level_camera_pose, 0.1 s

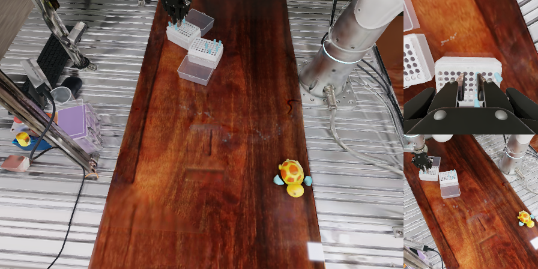R -97 589 779, -1 100 0, -82 -1 57, 16. Camera 691, 0 89 45, 100 0 0
R476647445499600500418499557016

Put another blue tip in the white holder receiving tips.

R491647431500600499408500538016
